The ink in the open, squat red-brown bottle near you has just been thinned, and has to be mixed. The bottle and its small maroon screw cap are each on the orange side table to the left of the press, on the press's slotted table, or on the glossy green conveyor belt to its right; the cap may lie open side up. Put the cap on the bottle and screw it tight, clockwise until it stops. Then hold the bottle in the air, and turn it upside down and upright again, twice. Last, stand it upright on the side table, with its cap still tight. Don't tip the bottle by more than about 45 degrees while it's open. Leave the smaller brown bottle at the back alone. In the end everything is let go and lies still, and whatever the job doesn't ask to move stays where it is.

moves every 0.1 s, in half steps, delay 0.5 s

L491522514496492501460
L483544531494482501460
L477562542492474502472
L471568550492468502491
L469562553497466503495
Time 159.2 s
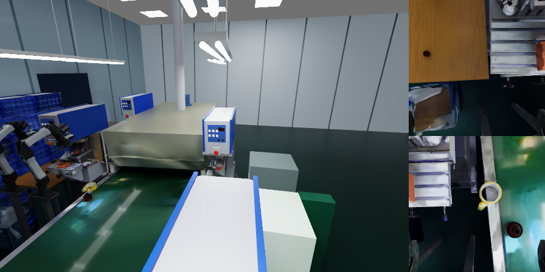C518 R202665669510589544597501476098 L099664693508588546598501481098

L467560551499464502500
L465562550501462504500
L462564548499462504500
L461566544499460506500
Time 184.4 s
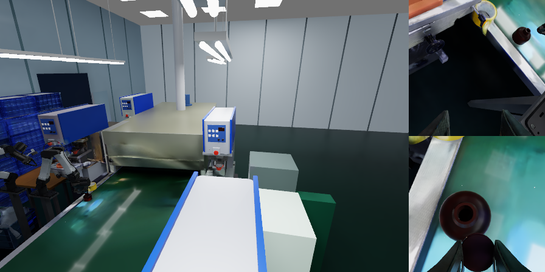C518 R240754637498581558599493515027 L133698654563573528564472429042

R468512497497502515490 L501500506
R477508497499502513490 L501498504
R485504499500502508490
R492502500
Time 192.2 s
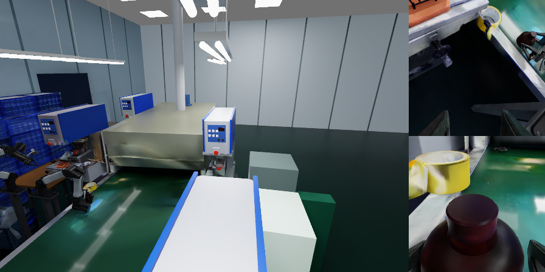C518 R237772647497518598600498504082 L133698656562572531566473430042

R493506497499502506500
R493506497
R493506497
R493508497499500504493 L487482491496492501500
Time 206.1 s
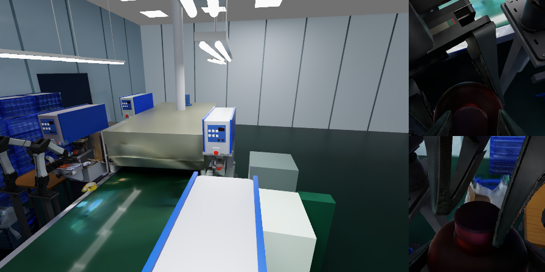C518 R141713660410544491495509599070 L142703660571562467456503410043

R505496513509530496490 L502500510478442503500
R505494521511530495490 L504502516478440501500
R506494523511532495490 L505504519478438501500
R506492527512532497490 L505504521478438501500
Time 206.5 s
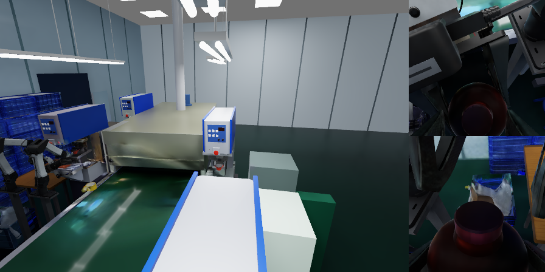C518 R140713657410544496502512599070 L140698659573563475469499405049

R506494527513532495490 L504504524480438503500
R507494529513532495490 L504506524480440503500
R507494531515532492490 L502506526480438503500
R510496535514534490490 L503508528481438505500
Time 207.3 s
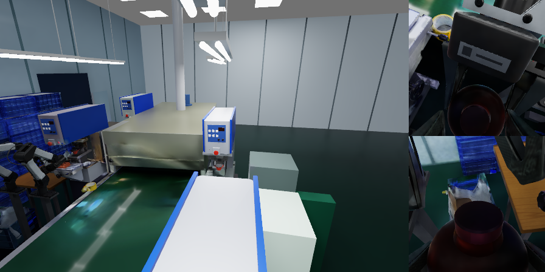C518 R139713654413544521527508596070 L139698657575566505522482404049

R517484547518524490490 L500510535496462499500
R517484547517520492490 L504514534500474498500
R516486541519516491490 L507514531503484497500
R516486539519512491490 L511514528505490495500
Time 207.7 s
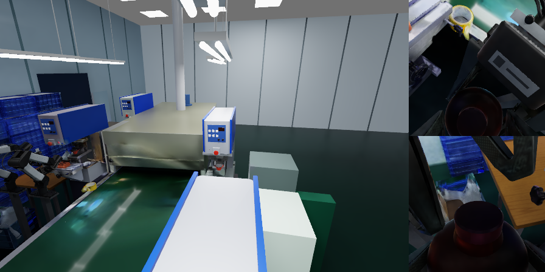C518 R139714653417546531538506592070 L140699657569570517546476414049

R515484538520512491490 L512512526507492494500
R512484534519510493490 L512510526509494494500
R509484529517508494490 L512502526509494494500
R505488521514504497490 L510498526509494494500
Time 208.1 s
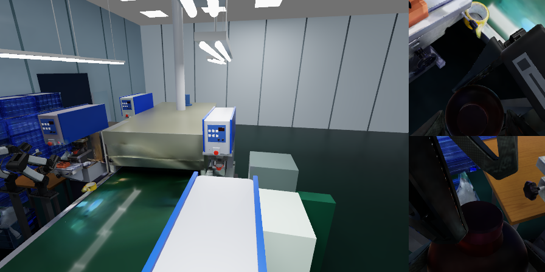C518 R139714654419547535543507590070 L139701657565573522557473422049

R503492514510502498490 L510494526509494494500
R502494508 L510494524509494494500
R500496502 L509494522509496496500
L509496522509496496500
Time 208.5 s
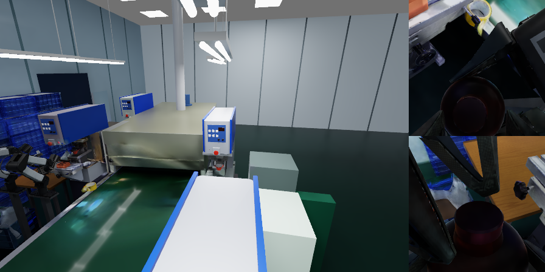C518 R141713657422547541547502588070 L139704657565573522558472423049

L507494521509496496500
L506494517507496496500
L505494511505498497500
L504496507
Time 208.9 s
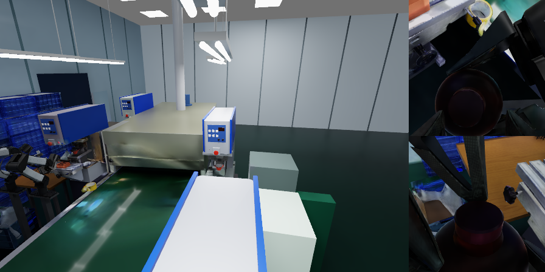C518 R141712659423546543548498588070 L140704658565573523558473424049

hold
hold
hold
hold
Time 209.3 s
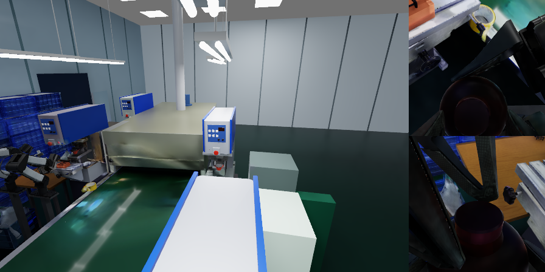C518 R141712659423546543548497588070 L140703660565571527559474424049

hold
hold
hold
hold
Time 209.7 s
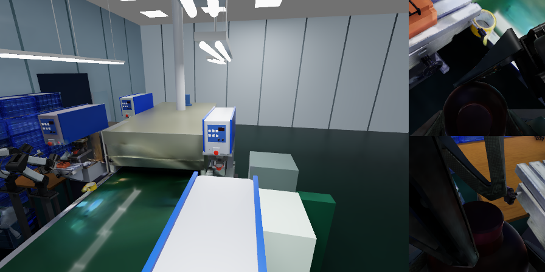C518 R141712659423546543548497588070 L141703661566570528559475424049

hold
L500502498498500500473
L500502498498500500473
L500500498500500500486
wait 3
L501508498500500500506
L503516497
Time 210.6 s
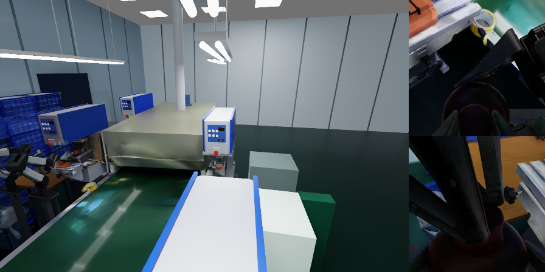C518 R141712659423547543548498588070 L141703661566570528559474424027

R498498500499492502490 L508512498504516499500
R499494502499484502490 L513506501508530498500
R495490503497474505490 L515502501511544495500
R492480502500470508490 L514492499515554492500
R490476500502468510490 L511484495520560489500
R488474495503466512490 L508484490522564489500
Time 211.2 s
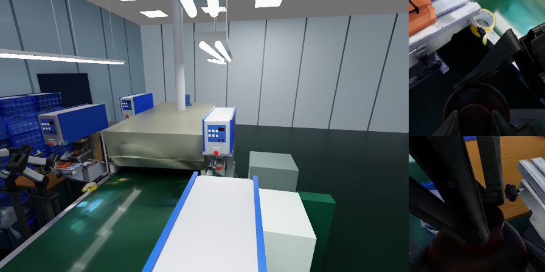C518 R141714658423548542548499588070 L141704661566570527558475423027

R485478489499464513490 L503488485522566489500
R486480485497464515490 L502492481520566489500
R486478483495464515490 L499492480522566489500
R485476481494466518490 L499494478522564489500
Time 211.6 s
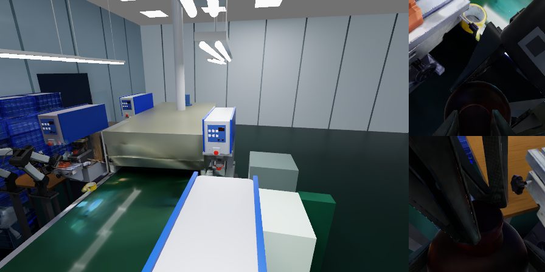C518 R143715660420551533540503592070 L142705662571569516543477413027

R483474479492468518490 L497492478522564489500
R484476477490470519490 L495494479518562490500
R484474477488470519490 L494494477516562490500
R486474477486470520490 L492494477516560490500
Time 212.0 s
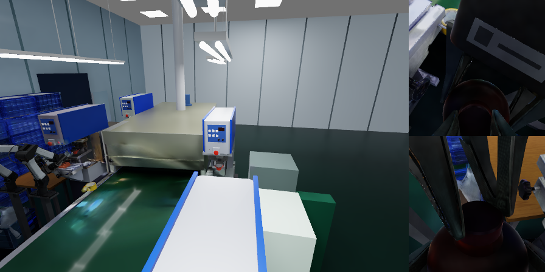C518 R143716661417552519526505597070 L142706663576565500516482403027

R486474475486470520490 L492494475514560490500
R487474472486472520490 L494494473514560490500
R487474470484480518490 L495494470509546494500
R487474470483488516490 L495492472507530496500
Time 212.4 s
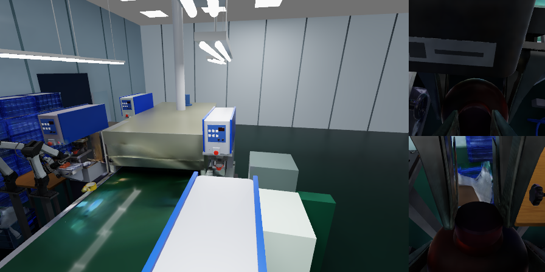C518 R142716661415552506511507599070 L143706663576563485487492401027

R487474470483494514490 L494486473504522499500
R487476472480498513490 L492482477502516500500
R488478476480500513490 L491478481500514500500
R488480476480500511490 L490474482500512500500
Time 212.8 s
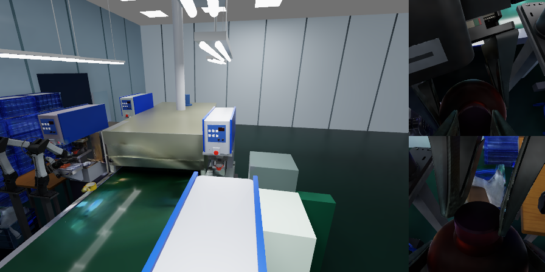C518 R143716662413549494497506600070 L143705663574561471464499407027

R491484478480500509490 L490472484498510500500
R492488477479500505490 L490474486498508500500
R495494479480500503490 L492480485498508500500
R498498482484500500490 L495484487500508498500
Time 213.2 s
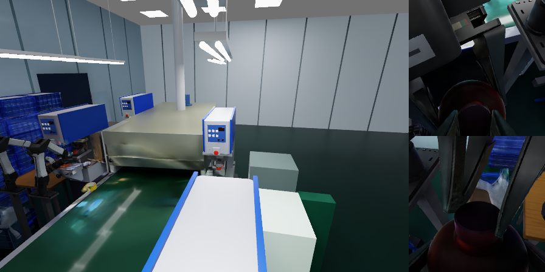C518 R142714661412548493494505600070 L142704662573561469459502409027

R499500486487500499490 L495486489501508498500
R500502490489502498490 L496486493503508497500
R500502492491502498490 L497488495505508497500
R501502494493502497490 L497488495505508497500
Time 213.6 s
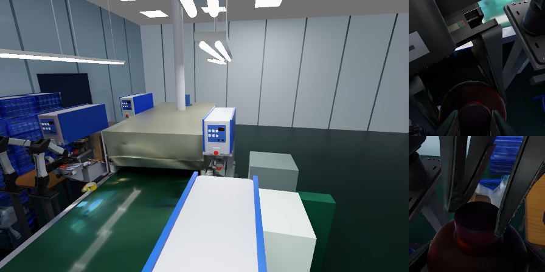C518 R141712660410544491494508600070 L142702661571562467458500409027

R503504495 L499490496503506495500
R503506497 L499492496
R504508499 L501494498
R504508499 L501494498
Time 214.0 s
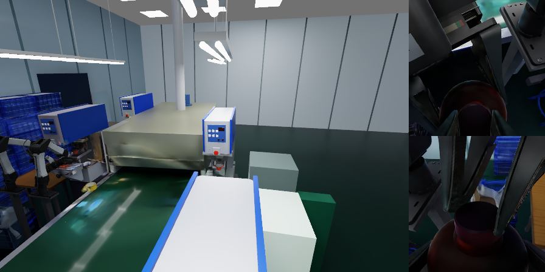C518 R141712659410542489493511599070 L141702660571562466457499410027

R504508499 L501496498
R504508499 L501496498
R504508499 L501496498
R504508501 L502496500
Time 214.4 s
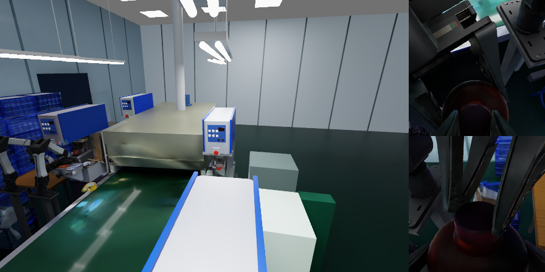C518 R140711658410542489494514599070 L141701660570562465454503411027

R504508501 L502496500
R504508501 L502496500
R504508499 L502496500
R502508500 L502496500
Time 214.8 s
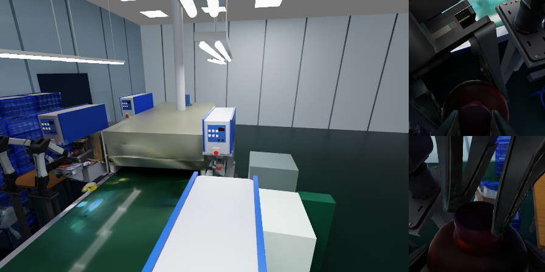C518 R140711658410542489494514599070 L141701660570562465454502411027

R502508500 L502496500498498499514
R502506500 L502496500498498499510
L502498500498498500505
R497488505504500507490 L500506502
R495484505504500509490 L499508504
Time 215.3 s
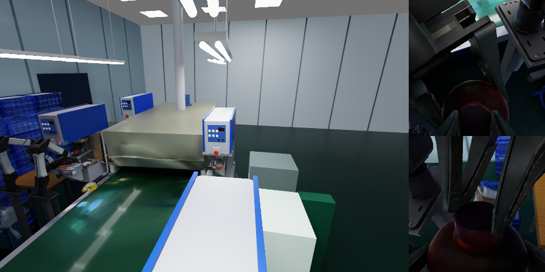C518 R140711658410542489495514599070 L141701660570562465453502412027

R493484506502500510490 L499508504
R493484506502500510490 L499508504
R493484506502502510490 L490496527509494504500
R495486505502502508490 L479482550515488503500
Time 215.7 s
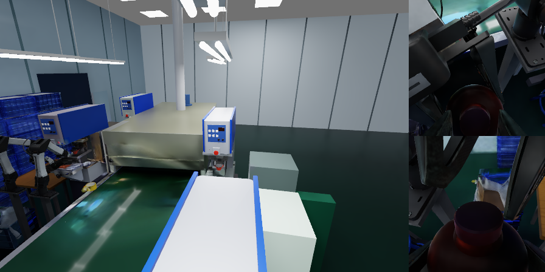C518 R141714657412547487494515599070 L141699659572560464454501411038

R497490503 L466468566523480501500
R499494502 L457462568523476501500
L449460553523474501500
L447454545522472499500
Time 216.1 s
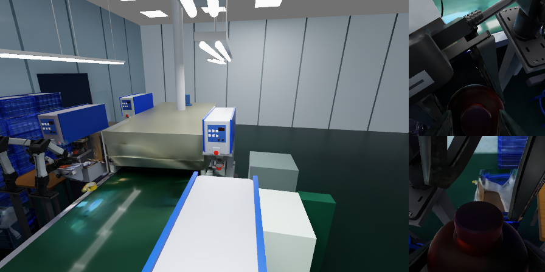C518 R141714658412545487493514599070 L141699660572560465455501411038

L442450532524470496500
L441446526523468494500
R500488500504512507490 L443444518525466492500
R498472500508526517490 L445440511529464491500
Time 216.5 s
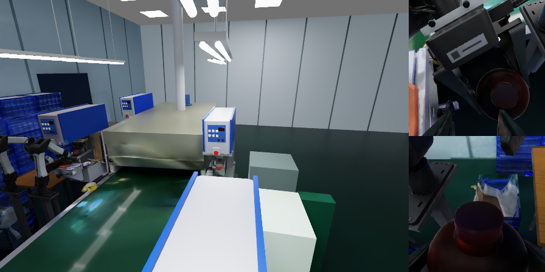C518 R140712658410543488493513599070 L135693672577562483469513406038

R502460500514536523490 L450440504528464489500
R505450503519538528490 L451440499528464489500
R510448508520538532490 L455446494528464489500
R514450509519538535490 L456450490528464489500
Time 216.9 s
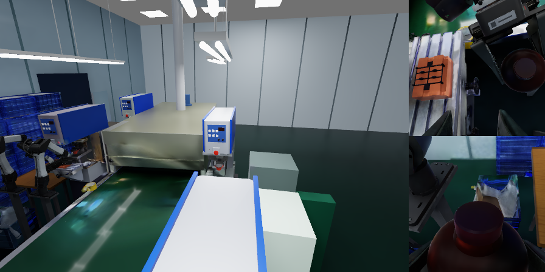C518 R140712658410542489494513599070 L125686677578562507488525404038

R517452504521538536490 L462452486529466493500
R521450501525536535490 L464454486528466497500
R515460505476532539490 L468452485527466502500
R508472508428524542490 L468450485524464507500
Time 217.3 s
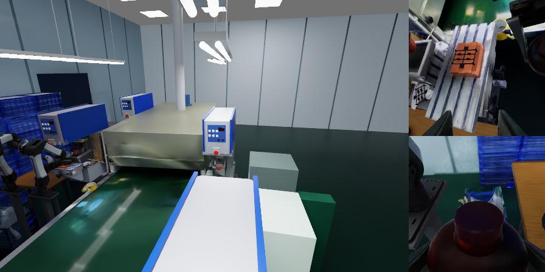C518 R142706657405531508511507599070 L114676678575557535511541410038

R502486510394518546490 L471446489521466511500
R501494506389516543490 L474446494518470514500
R501496506402514538490 L477450499514474515500
R501498506417512532490 L478462503507478513500
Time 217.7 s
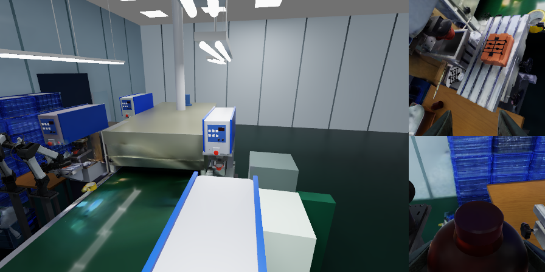C518 R145700656405516529530507595070 L107667675564550559528556422038

R501498504434510526490 L475472508503480514500
R500498502449508520490 L475476508503482512500
R500496502461506516490 L477478508503484514500
R500496502468504514490 L477480508503486514500
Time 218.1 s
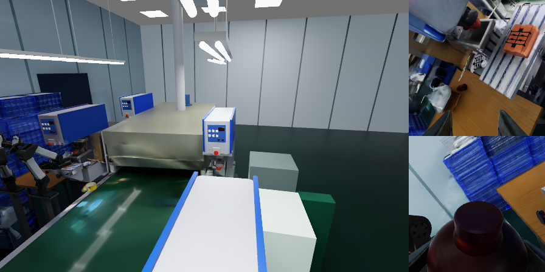C518 R145698657405512530531559575070 L105658671550545574536567435038

R500496502472504513490 L480480509503486514500
R501496504474504512490 L480480509503486514500
R501496506476504510490 L481480509505488513500
R501496506443508522490 L480484509505490511500
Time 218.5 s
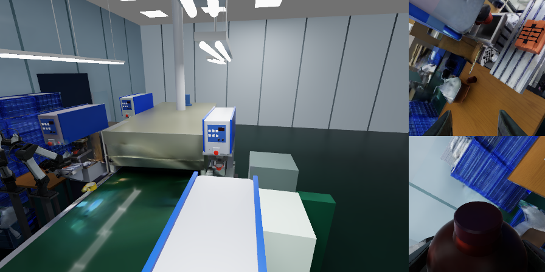C518 R145699657405511530526583549070 L104654671543546578538569438038

R501496506409512532490 L481490509504492509500
R501496506382514540490 L482494510502494510500
R501496506369516546490 L484496510502494508500
R501496506361518547490 L484496510504494507500
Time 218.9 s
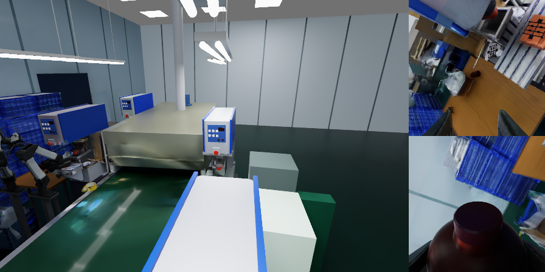C518 R145699656405511530522591534070 L103651671538547580539570440038

R501496506357518548490 L484494510504494507500
R501496506355518549490 L488496509504496507500
R501498504356518551490 L491496506501498506500
R501498504356516551490 L495498503
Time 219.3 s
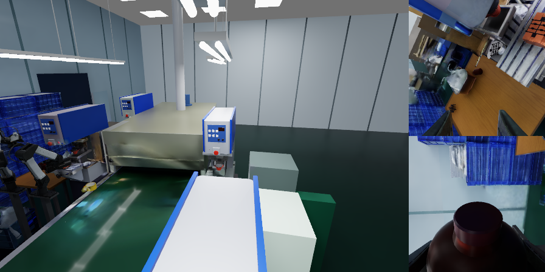C518 R145699656405511530506598482070 L103651671537547580539570441038

R501498504356516551490
R501498504398512537490
R501496504440508523490
R501496506474504510490
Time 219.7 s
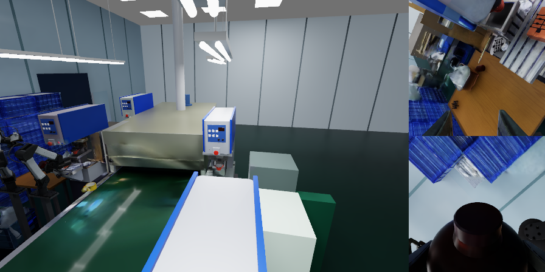C518 R145699657405511530481558421070 L101650672534547582538572442038

R501496506493502504490
R501496504
R501496504
R501496504508502500490
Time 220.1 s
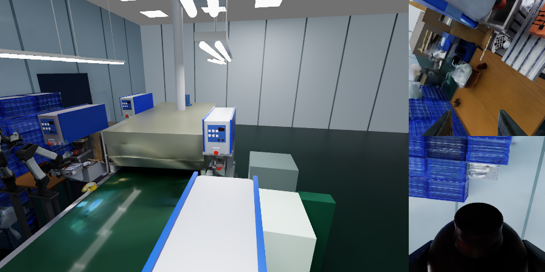C518 R145699656405511530470500405070 L101650672533547582538573443038

R500496502508500500490
hold
hold
hold
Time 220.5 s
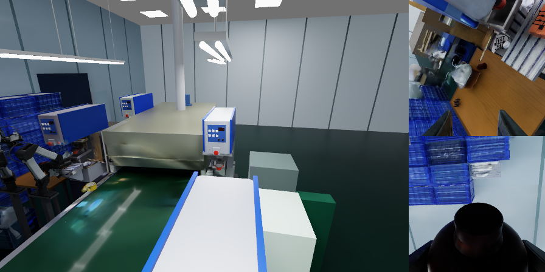C518 R145699656405511530469493405070 L101650672533547582538573443038

hold
hold
hold
hold
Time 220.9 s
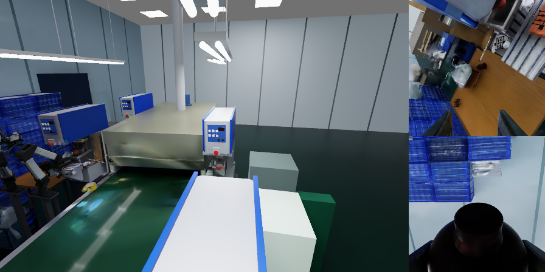C518 R145698657405510531469496405070 L101650672533547582538573443038

hold
hold
hold
R502498501542496486490
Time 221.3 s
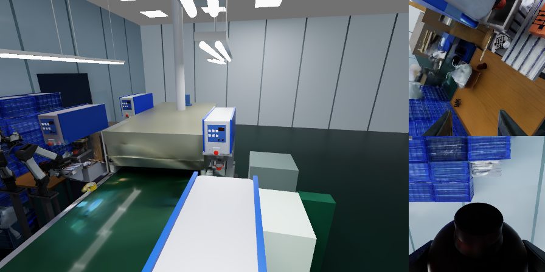C518 R145699656405510531469496405070 L101650672533547582538573443038

R502498501586492471490
R503498503622490459490
R501498504641488452490
R501498504652486449490
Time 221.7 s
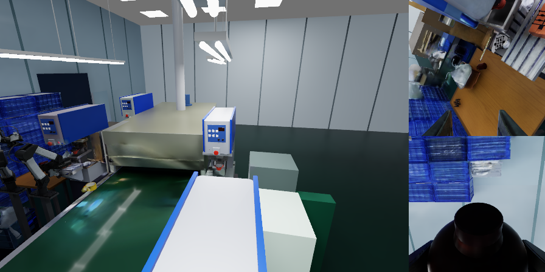C518 R145699656405510531469496405070 L101650672533547582538573443038

R500500500656484448490
R500504498658484446490
R500502498658484446490
R500500500660484447490
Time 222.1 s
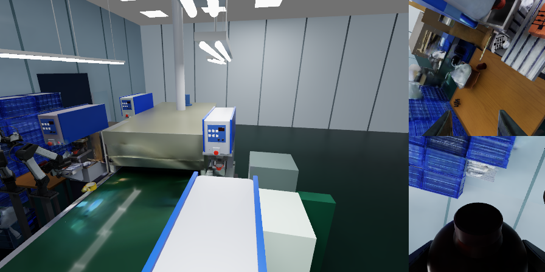C518 R145699657405510531476541412070 L101650672533547582538573442038

R500502500662484445490
R500502500662484445490
R500502500660484446490
R500502500662484445490
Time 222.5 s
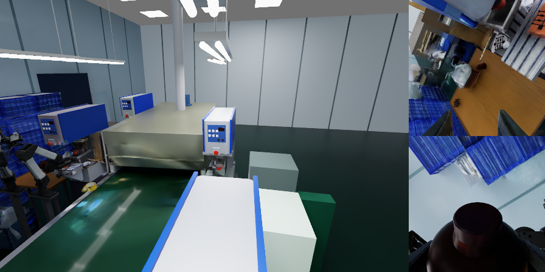C518 R145698657405510531497593463070 L101650672533547582538573442038

R500502500662484445490
R500502500662484445490
R500502500662484445490
R500500498620488459490
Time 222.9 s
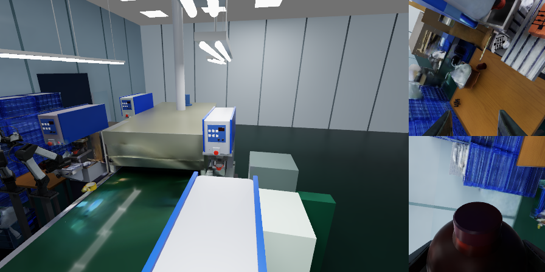C518 R145698657405510531521591536070 L101650672533547582538573442038

R500502498576492474490
R500500498540496486490
R500500498521498493490
R500500500509500496490
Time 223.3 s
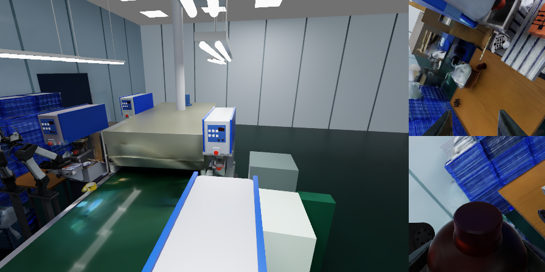C518 R145698657405510531532535588070 L101650672533547582538573442038

hold
R500502500458504512490
R500502498414508527490
R500502498376512540490
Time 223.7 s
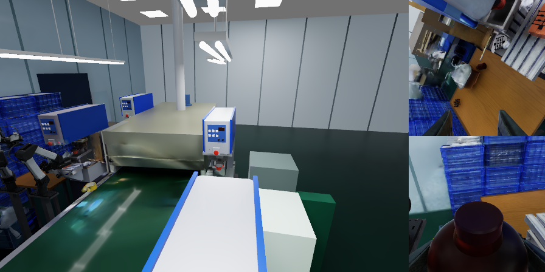C518 R145698657405510531531503595070 L101650672533547582538573442038

R500502500355514547490
R500502500345516549490
R500502502342516552490
R500502502340516553490
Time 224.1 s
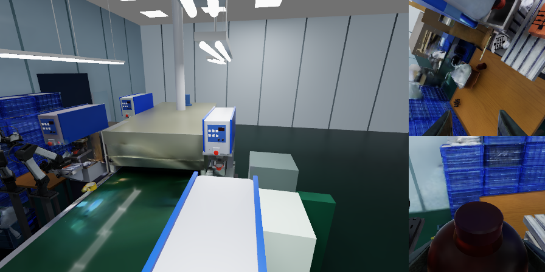C518 R145698657405510531532513594070 L101650672533547582538573442038

R500502502340516553490
R500502500340516553490
R500502500340516553490
R500502500340516553490
